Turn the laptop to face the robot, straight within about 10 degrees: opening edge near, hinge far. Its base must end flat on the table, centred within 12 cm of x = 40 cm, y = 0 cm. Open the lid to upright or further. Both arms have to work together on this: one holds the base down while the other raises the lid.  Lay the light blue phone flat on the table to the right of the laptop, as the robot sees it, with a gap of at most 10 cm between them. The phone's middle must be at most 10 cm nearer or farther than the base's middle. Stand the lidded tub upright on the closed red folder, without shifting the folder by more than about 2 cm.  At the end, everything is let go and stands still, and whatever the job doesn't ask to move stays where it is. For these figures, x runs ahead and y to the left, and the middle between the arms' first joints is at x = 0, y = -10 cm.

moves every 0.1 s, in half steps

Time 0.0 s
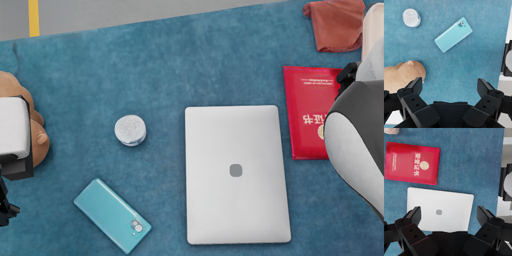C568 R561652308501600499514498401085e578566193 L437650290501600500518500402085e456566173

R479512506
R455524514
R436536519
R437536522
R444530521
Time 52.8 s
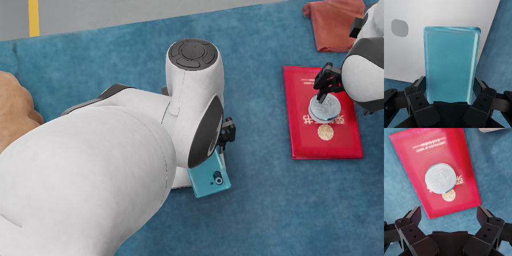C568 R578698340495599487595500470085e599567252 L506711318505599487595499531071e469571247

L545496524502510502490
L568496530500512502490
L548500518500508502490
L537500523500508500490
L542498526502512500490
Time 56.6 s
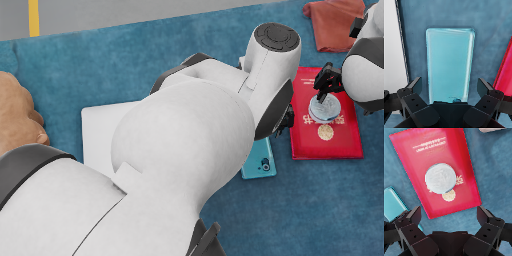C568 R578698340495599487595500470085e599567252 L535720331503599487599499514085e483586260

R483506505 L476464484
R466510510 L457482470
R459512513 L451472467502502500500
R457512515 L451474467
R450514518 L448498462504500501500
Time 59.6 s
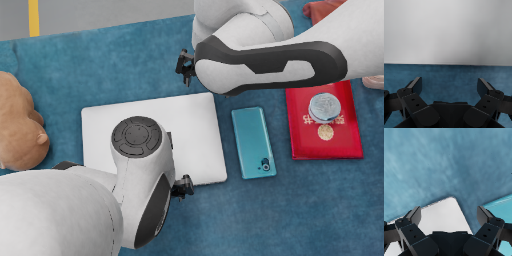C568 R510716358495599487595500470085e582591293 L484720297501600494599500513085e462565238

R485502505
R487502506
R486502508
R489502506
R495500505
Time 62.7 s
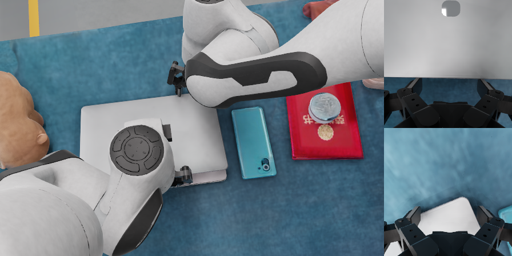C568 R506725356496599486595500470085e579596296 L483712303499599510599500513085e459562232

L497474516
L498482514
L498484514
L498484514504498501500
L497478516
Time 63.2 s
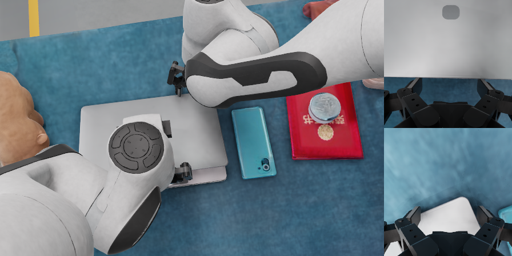C568 R506725356496599486595500470085e579596296 L482709304498599511599500513085e457561229

L497478516506500499500
L498482514
L496488511
L496492510
L496494510
L496494510
L496494510
L497494508
L497496508
L497496508
L497496508
L497496508
L497496508
L497496508
L497496508
L497496508
L497496508
L498502500
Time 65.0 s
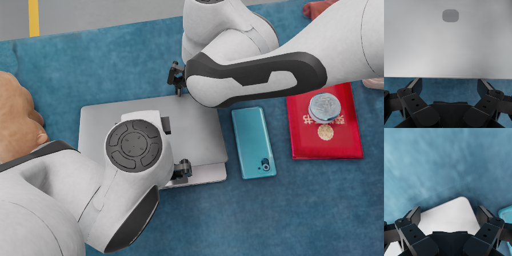C568 R506725356496599486595500470085e579596296 L482706306498599513599500513085e455561228

L499506492
R513496508498502502500 L499518494504498501500
R525494521498504502500 L499528496504498501500
R546476524493512507487 L500522500
R555460524490522512487 L500510498
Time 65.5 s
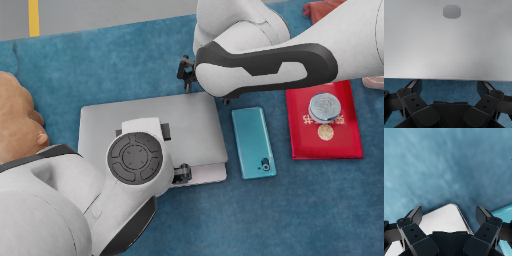C568 R512723359492598483593501463078e583596295 L482710305499599516599499513085e457562231

R538466513492514511490
R538470501492516511486 L499498496
R534470490487526514487 L499500496
R542468481487530518481 L499500496
R535478472487528518489 L501500496
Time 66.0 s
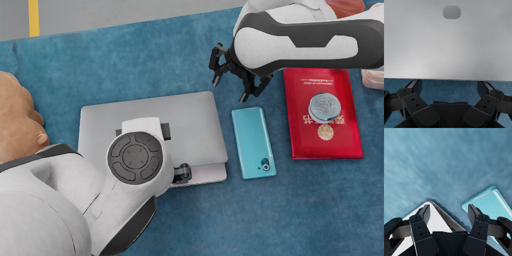C568 R523716356475594475582507443055e595591289 L482710305498599516599500514085e457562231

R508494453487528518482
R502496452487530516489
R511492451487530516482
R515492450487530518488
R511494451487530518481
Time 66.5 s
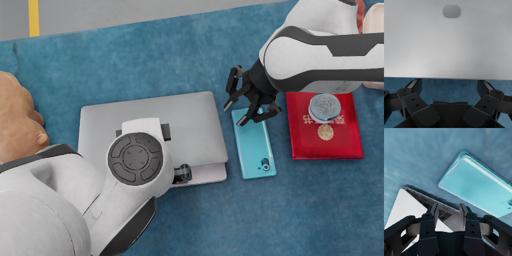C568 R525715341454584472562508422032e607589282 L482710305498599516599500514085e457562231

R511494451487530516488
R506494452487530516481
R506494452489532518487
R506496456489532518482
R503498462489530518487
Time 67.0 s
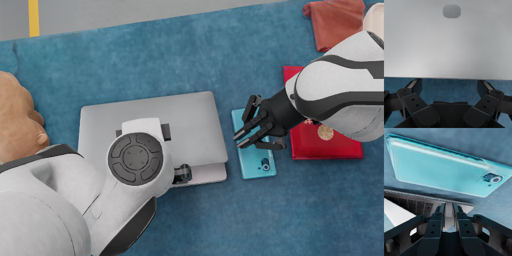C568 R527715326436573476537503407009e619590273 L482710305498599516599500514085e457562231

R493498468492522513488
R487500471494514509494
R475504471497510504500
R472506477499508504500
R478506488
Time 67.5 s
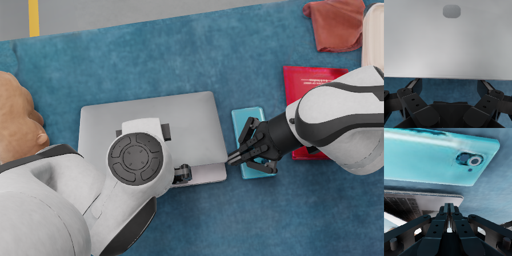C568 R522716316429567480527500404002e624593270 L482710305498599516599500514085e457562231

R483506495
R486506500500504502499
R483508495
R486508498
R493504505
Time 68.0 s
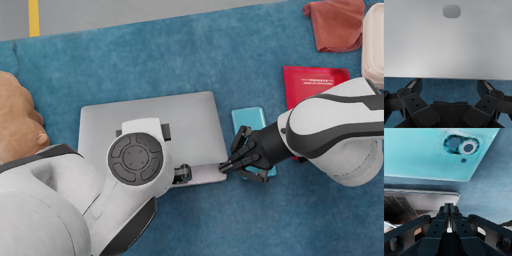C568 R518717313428567480526499403002e624595272 L482710305498599516599500514085e457562231

R495506507
R495512507
R497510508
R498510510
R500510512
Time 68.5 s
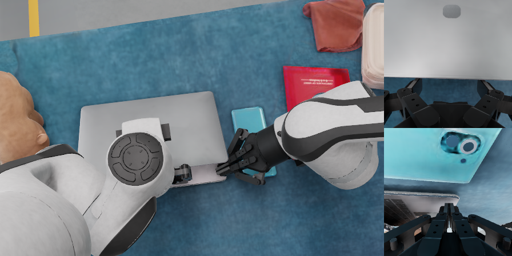C568 R517719312428567480526499403002e624596274 L482710305498599516599500514085e457562231

R500510512
R500506512
R500504512
R500504512
R500504512
R500504510
R500504510
R500504510
R500504510
R500504510
R500504510
R500504510
R500504510
R500504510 L499486508502500500500
R500504510 L497472516504500501500
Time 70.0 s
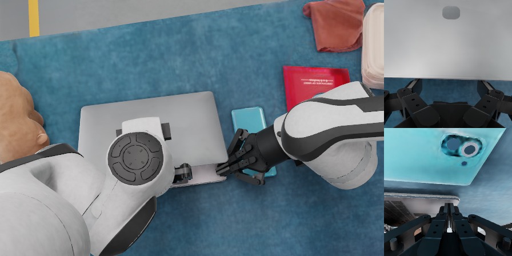C568 R517720312428566480526499403002e624597275 L482709306498599516599499513085e456561229

R500504510 L493454527508500503500
R500504510 L492448533510500502500
R500504510 L489442549512500502500
R500504510 L490440557512500502500
R500504510 L488440571514500502500
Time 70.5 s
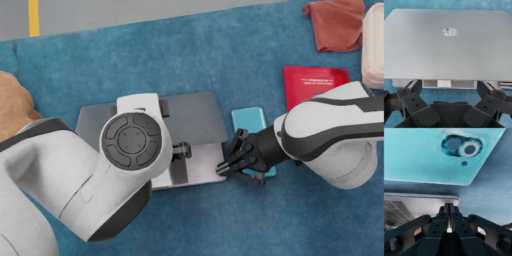C568 R517720312428566480526499403002e624597275 L481695315497597525599500513085e451559222

R500504510 L486442579516498503500
R500504510 L485454575512498502500
R500504510 L486464569508500501500
R500504510 L489474561506500501500
R500504510 L491480563
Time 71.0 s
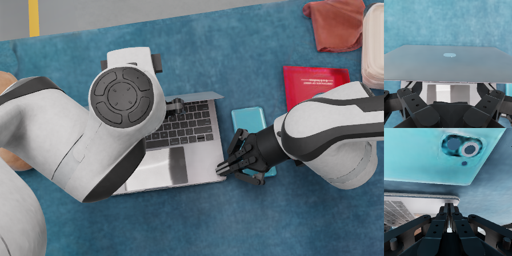C568 R517720312428566480526499403002e624597275 L479684332496594534599500513085e452560224

R500504510 L491480565498500500500
R500504510 L491482563
R500504510 L491488563496500499500
R500504510 L491492565496500501500
R500504510 L492494556
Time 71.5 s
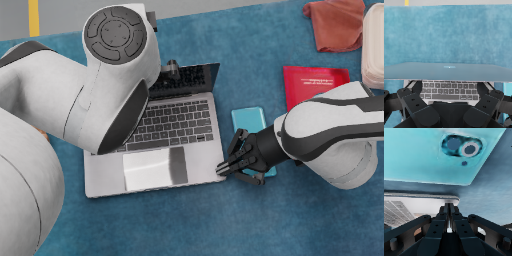C568 R517720312428566480526499403002e624597275 L477680347496595531599500513085e455562232

R500504510 L492498556496500499500
R500504510 L493502550
R500504510 L493504550
R500504510 L493506541
R500504510 L494506532498500500500
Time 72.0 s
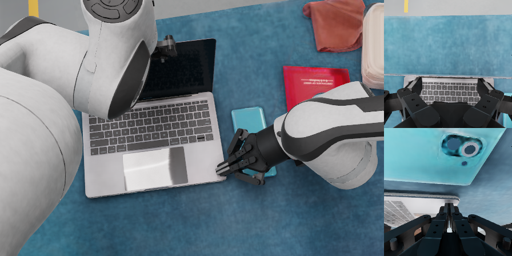C568 R517720312428566480526499403002e624597275 L475680358496596529599500513085e458565240

R500504510 L494506532
R500504510 L495506530
R500504510 L497504518
R500504510 L498504514498500500500
R500504510 L498504514
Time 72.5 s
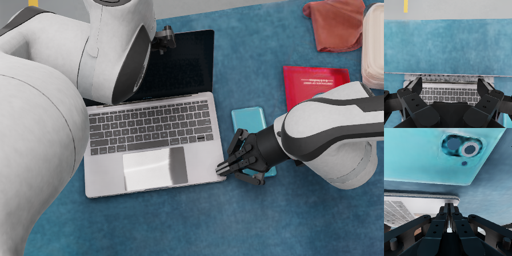C568 R517720312428566480526499403002e624597275 L475681362496596528599500513085e460567244

R500504510 L497506520
R500504510 L497506520
R500504510 L497506518
R500504510 L498504512
R500504510 L497502506
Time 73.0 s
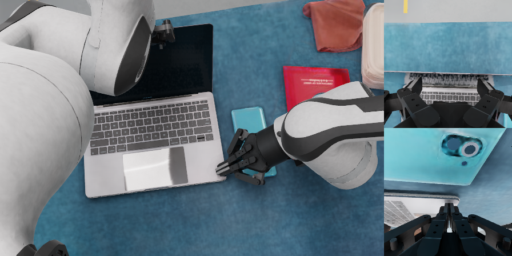C568 R517720312428566480526499403002e624597275 L474682365496596528599500514085e460568246

R500504510
R500504510
R500504510
R500504510
R500504510
R500504510
R500504510
R500504510
R500504510
R500504510
R500504510
R512480512 L504482476
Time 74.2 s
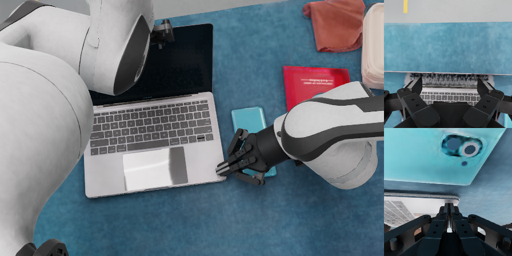C568 R517720313428566480526500403002e624596273 L474682365496596528599500513085e460568245

R524456514 L506464452
R536434514501502496514 L508436422
R541430511502502490507 L503422411
R528446513504500487522 L499428425
R518460511503500484518 L498442441
